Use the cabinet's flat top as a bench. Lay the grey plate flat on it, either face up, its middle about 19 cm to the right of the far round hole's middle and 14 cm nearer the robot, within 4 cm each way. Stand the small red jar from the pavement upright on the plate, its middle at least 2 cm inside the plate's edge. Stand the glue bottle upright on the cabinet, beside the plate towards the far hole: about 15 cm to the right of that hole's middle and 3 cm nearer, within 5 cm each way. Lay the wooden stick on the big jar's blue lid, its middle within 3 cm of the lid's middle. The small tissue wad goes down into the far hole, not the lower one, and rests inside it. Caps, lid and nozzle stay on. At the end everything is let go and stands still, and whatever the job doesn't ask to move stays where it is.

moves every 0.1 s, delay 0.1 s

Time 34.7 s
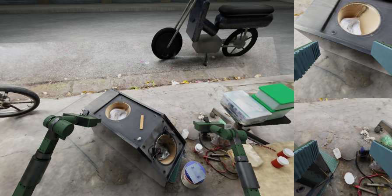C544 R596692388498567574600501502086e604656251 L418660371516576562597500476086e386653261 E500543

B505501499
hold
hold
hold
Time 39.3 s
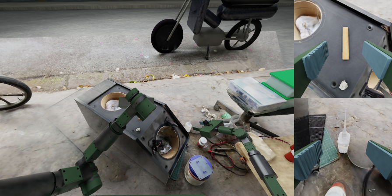C543 R593702389454564561581501559074e628646261 L489631371501582557600500498057e442630293 E500543

R500503500e500503499 L500503500e500503500
R500503500e501504499 L500503500e500504500
R500503500e501505499 L500503500e500504501
R500503500e501506499 L500503500e501505501
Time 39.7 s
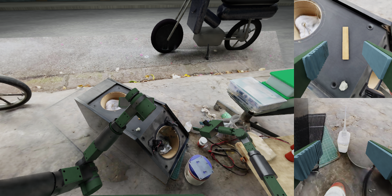C543 R594702389454565561581501559074e628646261 L490631371501582557600500497057e442630293 E500543

R500503500e501505499 L501503500e500504500
R500503500e501504499 L501503500e500504500
R500503500e501505499 L500503500e500504500
R500503500e501506499 L500503500e500505501
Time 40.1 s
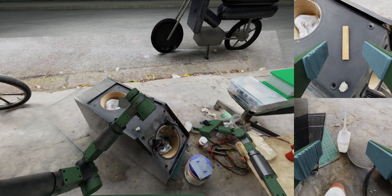C543 R594702389454565561581501559074e628646261 L490631371501582557600500498057e442630293 E500543

R500504500e500505499 L500503500e500504500
R500503500e500504499 L500503500e500504500
R500503500e501504499 L500503500e500504500
Re501504499 Le500503501
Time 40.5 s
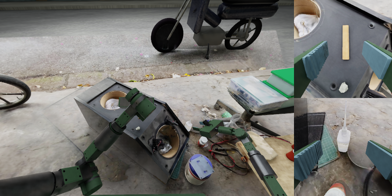C543 R592704391454565561580501559074e626648263 L487632373501582557600500498057e440631295 E500543

Re501504499 Le501503501
Re502504499 Le501503501
Re502504499 Le501503502
Re501504499 Le501503502
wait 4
R497506504500500500504 L501506501
R494512507 L501512502
R489521514 L501522504e480506504
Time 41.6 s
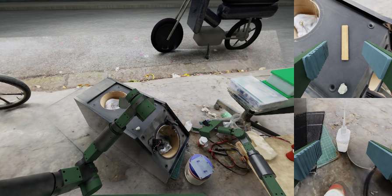C543 R591706392454565561580501559076e625648265 L488634373502582557600499497057e439632295 E500543

R485529520500501500500 L501529505501501500500e476508504
R483527521 L499529503
R483523521 L499526502
R488515517 L500518501
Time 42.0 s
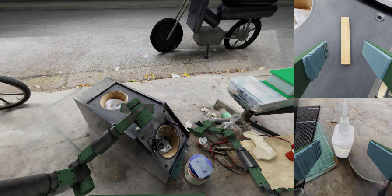C543 R585717399455565561581501559077e617648274 L488645375502582558600500497057e432635294 E500543

R492509511 L499511500e492502502
R494508507 L499507500e492500504
R495506507 L499506500
R497503504 L500504500
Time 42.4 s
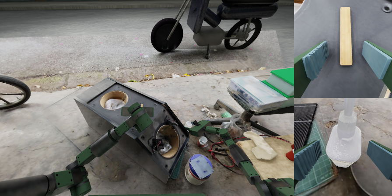C543 R582722404455565561581501559077e611646280 L488649375502582557600500497057e430637294 E500543

hold
hold
hold
R499500500500500500460 L500502500500500500460
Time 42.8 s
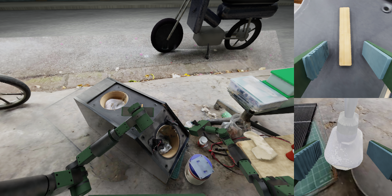C543 R582722404455565561581501559077e610646282 L488650375502582558600500497057e429637294 E500543

R499501500500500500460 L500503500500500500460
R500501500500500500467 L500502500500500500469
R500500501500500500485 L500501500500500500487
R500500501500500500491 L500501500500500500491
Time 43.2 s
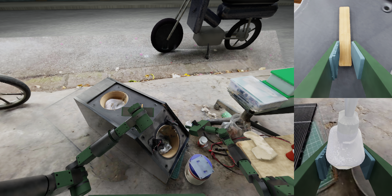C543 R581722404455565561581501559037e610646282 L488650375502582558600499497019e429637294 E500543

R500500500501500500492 L500501500500500500491
R500501500500500500492 L500501500500500500491
hold
hold
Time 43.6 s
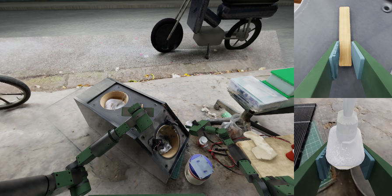C543 R582722405455565562581501559036e611646282 L488650375502582558600499497019e429637294 E500543

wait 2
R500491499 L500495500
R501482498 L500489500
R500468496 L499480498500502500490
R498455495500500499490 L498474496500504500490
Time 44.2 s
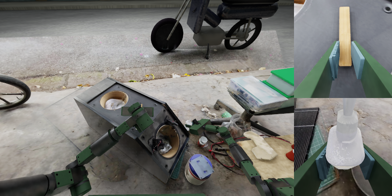C543 R581716404455565561581501559036e613646279 L488648374502582557600501496019e429636294 E500543

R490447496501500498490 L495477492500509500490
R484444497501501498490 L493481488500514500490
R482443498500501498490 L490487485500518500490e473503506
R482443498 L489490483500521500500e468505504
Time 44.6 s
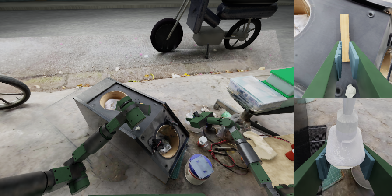C543 R576693403456565562582500557036e619646275 L486638370512582556598500479010e425635297 E500543

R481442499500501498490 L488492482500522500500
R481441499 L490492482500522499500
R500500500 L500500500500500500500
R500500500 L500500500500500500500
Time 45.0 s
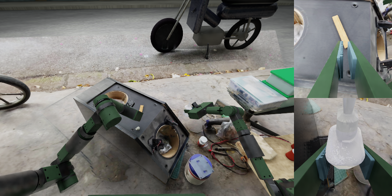C543 R568671403458566563582499557036e620644279 L481635364526582551589500455008e413637298 E500543

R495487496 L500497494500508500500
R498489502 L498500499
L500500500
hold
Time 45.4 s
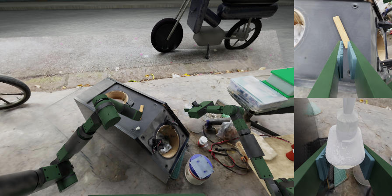C543 R569670402459566562583499556036e620644279 L482634363528582550587500451008e413637298 E500543

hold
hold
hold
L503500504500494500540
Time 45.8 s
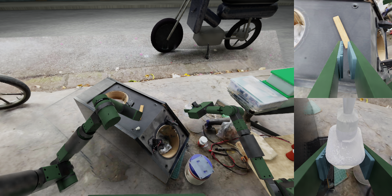C543 R569670402459567562583499556036e620644279 L482634363528582550587500451008e414636298 E500543

L505500508500489500540
L510498513500482500532
L513497517500476500512
L512497513500481500500
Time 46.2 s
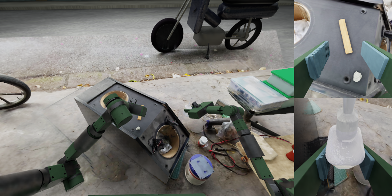C543 R569670402459567562583499556036e620644279 L484634368517582555596500472054e421635299 E500543

L509498510500487500500
L505499505500494500500
hold
hold
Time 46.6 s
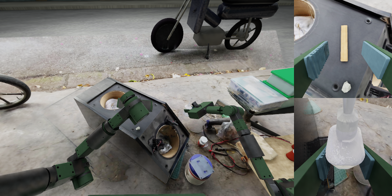C543 R569670402459567562583499556036e620644279 L488634371507582557599500488055e430632300 E500543

hold
L499509500
L499517501
L499527502
L499533502
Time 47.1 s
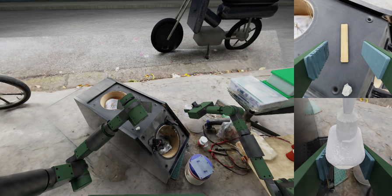C543 R569670402459567562583499556036e620644279 L488638372508582557599499487055e429633298 E500543

L499527501
L499518500
L500511500
L500508500
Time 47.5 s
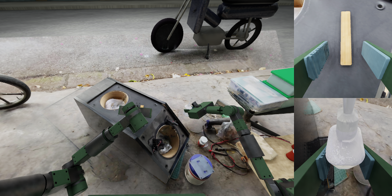C543 R569670402459567562583499556036e620644279 L487647372508582557599500487055e425637295 E500543

L500504500
hold
hold
hold
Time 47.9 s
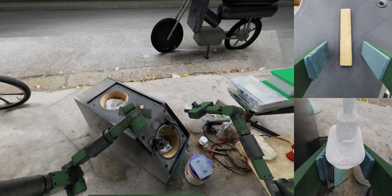C543 R569670402459567562583499556036e620644279 L487649372508582557599500487055e425638294 E500543

L501503499500501499460
L501506499500501499460
L500505499500500500470
L500502500500500500488
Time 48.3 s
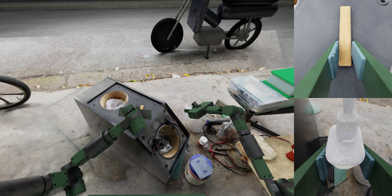C543 R569670402459567562583499556036e620644279 L487650372508582557599499487020e424638293 E500543

L500500500500500500491
L500500500500500500491
L500500500500500500491
hold
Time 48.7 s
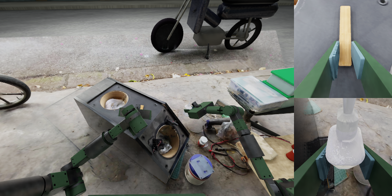C543 R569670402459567562583499556036e620644280 L487650372508582557599499487019e424638294 E500543

R494492503 L500494500
R488484505 L500487500
R479471509 L498478497499503500490
R471460511 L496471494500507501490
R464453512501501500490 L493475489500513500490
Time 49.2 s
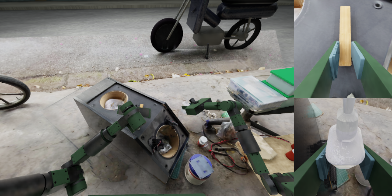C543 R562662404459567562583499556036e616642285 L487644371510582556599500483019e424637295 E500543

R460451513 L491482485500518500490
R456452512501501499490 L488488483500521500490
R454452510501502499490 L487490481500524500490
R458462506501502500490 L487491481500525500490
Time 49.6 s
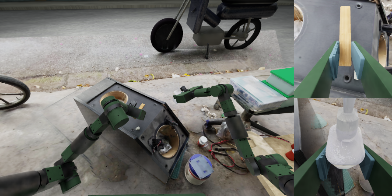C543 R545641409461567563584498554036e605636299 L483636364526582551589500455019e415637298 E500543

R461470503500502500490 L487492481500525500490e472502500
R469479501500502500490 L487492481500524500490e473501500
R475485501500502500490 L488492481500524499490
R466487499500503500490 L487492481500524500490
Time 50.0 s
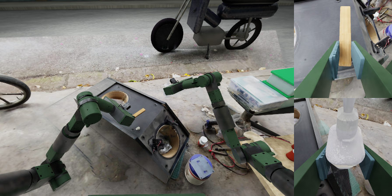C543 R529630410463567564586498551036e592630307 L478633355543582537566500425019e403636299 E500543

R454486498500503500490 L487493481500525500490
R443491497500502500490 L488492481500525500490
R436496497500503501490e448492500 L487492481500524500490
R435505495501502502490e448495493 L487491481500524500490
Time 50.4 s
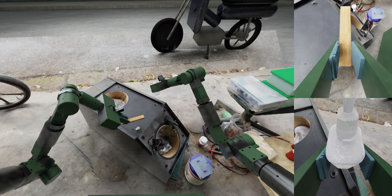C543 R509626410466567566588499547036e578626310 L473629347554582518532500405019e391633301 E500543

R434511494501501502490 L487491481500524500490
R445520495 L487491480500525500490
R456526496500501501490 L486491481500524500490
R476525498 L487491483500521500490
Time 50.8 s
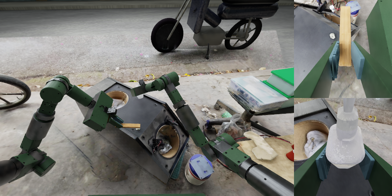C543 R484632408466566567589500545036e561624307 L468625337558582497495500400019e384628305 E500543

R491520498 L489492484500518500490
R498514499 L492495488500513500490
R499510500 L495497492500509500490
R500505500 L497498496500505500490
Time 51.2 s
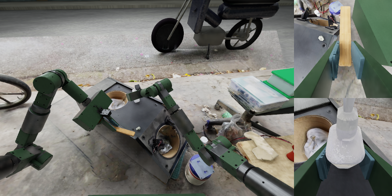C543 R479640407466566567590501544036e558626304 L464622331555582483470501404019e380624308 E500543

Le494496502
Le495497501
hold
hold
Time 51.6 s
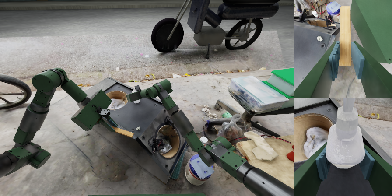C543 R479640407466566567590501544036e558626303 L463621331555582482468501405019e379622308 E500543

hold
R500500500500500500540
R501499500500500500540
R502498498500500500527
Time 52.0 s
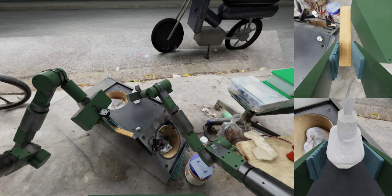C543 R479640407466566567590501544060e558626303 L463621331555582482468501405019e379622308 E500543

R502497496500500500508
R506488486
R511479477
R519477468502498499500e521514495
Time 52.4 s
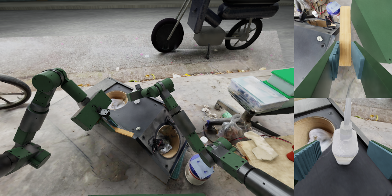C543 R481635403466565568590501544078e560628302 L463621331555582482468501405019e379622308 E500543

R525478461505496498500e528518492
R533493458509491494500
R539506456513487491500
R542511456515486491500
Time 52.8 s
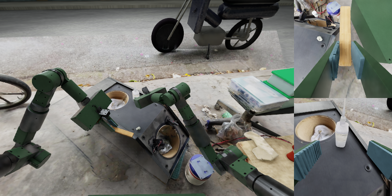C543 R493627387462559572584490553078e574636297 L463621331555582482468501405019e379622308 E500543

R543512456515486490500
R544515456514486490500
R542516456514486491500
R543518455515487491500
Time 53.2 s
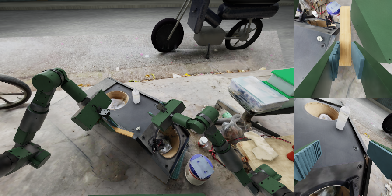C543 R511632368453548575568465565078e605646282 L463621331555582482468501405019e379622308 E500543

R543519455515487491500
R542521456514488491500
R541522456514488491500e575476442
R536520461513489492500
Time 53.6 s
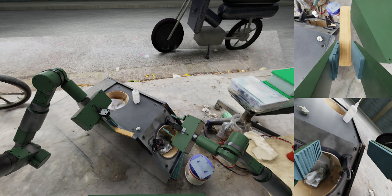C543 R528639349444536574549442565078e638643261 L463621331555582482468501405019e379622309 E500543

R531518466511491493500
R524515474508493495500
R518512481506495496500
R521514477508493495500
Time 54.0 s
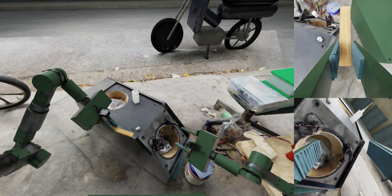C543 R540645335437530572535429561078e660630243 L463621331555582482468501405019e379622309 E500543

R526517470510491494500
R533523464513489492500
R537527459515488491500
R539531458515487491500
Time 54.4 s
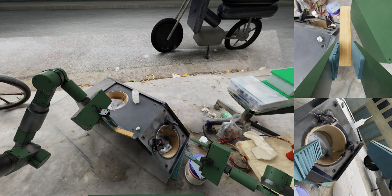C543 R551653322429523566520416551078e671617230 L463621331555582482468501405019e379622309 E500543

R538533458515487491500
R537536460515487491500
R535537462515487491500
R532535467515488491500
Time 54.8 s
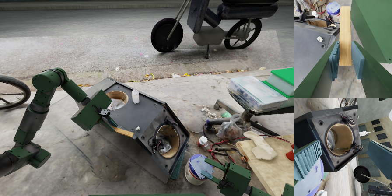C543 R567667305419518556499405530078e675606216 L463621331555582482468501405019e379622309 E500543

R529534472514488492500
R520525481510491494500
R514517488507495496500
R506508494503498499500
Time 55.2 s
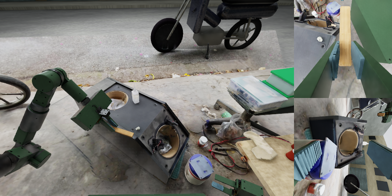C543 R579679295413518547485402510078e675606213 L463621331555582482468501405019e379622309 E500543

R501502499
hold
hold
hold
R496507500502500503460
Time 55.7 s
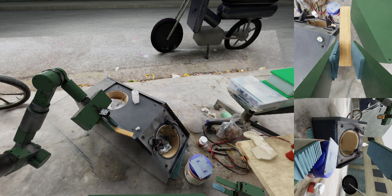C543 R580681294413518546485402509078e674607213 L463621331555582482468501405019e379622309 E500543

R492515499503500505460
R485523500504500509472
R480528501506500511490
R472519508504500508500
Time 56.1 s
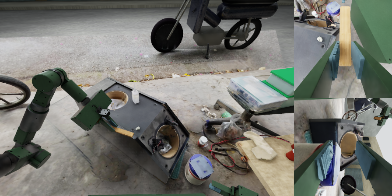C543 R576688293412506547495400504037e667618213 L463621331555582482468501405019e379622309 E500543

R469509516501500504500
R478502517
R486500515
R492500511
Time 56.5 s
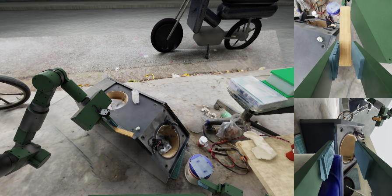C543 R565692299412500547501400501034e658629217 L463621331555582482468501405019e379622309 E500543

R496500510
R498500506
R499500502
hold
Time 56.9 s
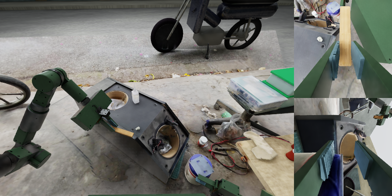C543 R564691302412500547501400501034e657630219 L463621331555582482468501405019e379622309 E500543

hold
R500501500500500499466
R500500501500500500466
R500500500500500500482
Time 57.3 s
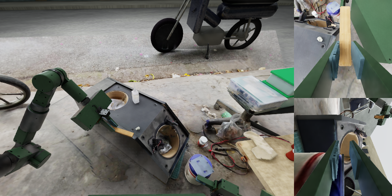C543 R563692302412500547500400501010e657630219 L463621331555582482468501405019e379622309 E500543

hold
hold
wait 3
R501490500
R503480499
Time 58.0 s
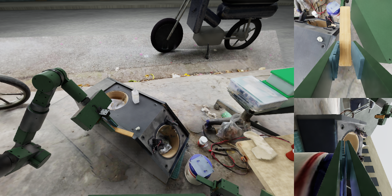C543 R563691302412501547500400502003e658629219 L463621331555582482468501405019e379622309 E500543

R501465500500499498498
R497453501500497497498
R490450507499494495498
R483451514498492492498
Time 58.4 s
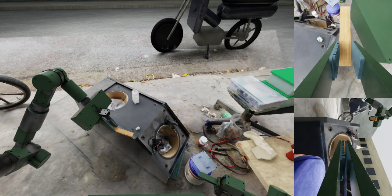C543 R562675302410504543497400503003e667620220 L463621331555582482468501405019e379622309 E500543

R476456524498491493498
R472463531496492495498
R470466535496493497498
R470471537497493497498
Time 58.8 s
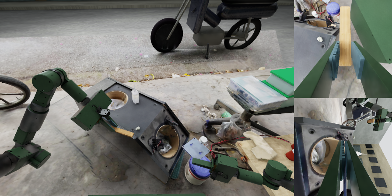C543 R551657312406514531489401510003e675612238 L463621331555582482468501405019e379622308 E500543

R475478529498495498498
R482482524499497499498e490509526
R480485523497496499498e487512525
R476485524497495499498
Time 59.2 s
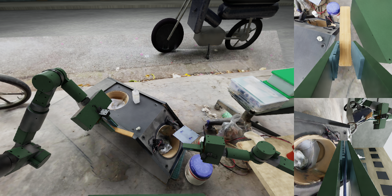C543 R541648325404518524485402515003e672613257 L463621331555582482468501405019e379622309 E500543

R469481532497495499498
R463479538496495498498
R458479539496495497498e466508556
R457482537496495497498e460512550
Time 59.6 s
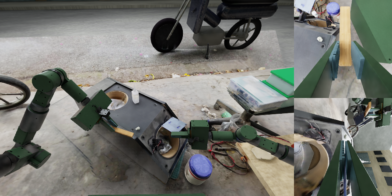C543 R526641338404522515482404522003e663614278 L463621331555582482468501405019e379622308 E500543

R455487535497495497498
R453490534497495496498
R451491533497496496498
R450493532497496496498e444506539
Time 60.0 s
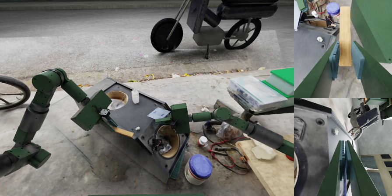C543 R507637353404528507475407527003e645615299 L463621331555582482468501405019e379622308 E500543

R456504526497497496498e445515525
R463512520498498497498
R479517511
R492517503e480519493
